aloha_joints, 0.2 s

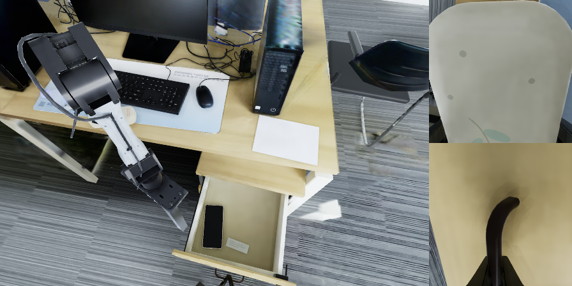R joints 132 166 75 -27 53 33, -71 -34 -219, 77 33 -54, 50 22 84, 9. L joints 73 98 59 -51 0 -61, 82 582 27, 0 -1 -100, 72 69 -1, 75. Camera -87 10 683, 40 30 -87, 60 -80 0
[1.277, 1.715, 1.026, -0.889, 0.005, -1.056, 0.76, 2.303, 2.890, 1.313, -0.471, 0.917, 0.569, 0.09]

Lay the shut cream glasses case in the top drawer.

[1.279, 1.738, 1.022, -0.865, 0.004, -1.063, 0.62, 2.304, 2.892, 1.316, -0.487, 0.927, 0.564, 0.00]
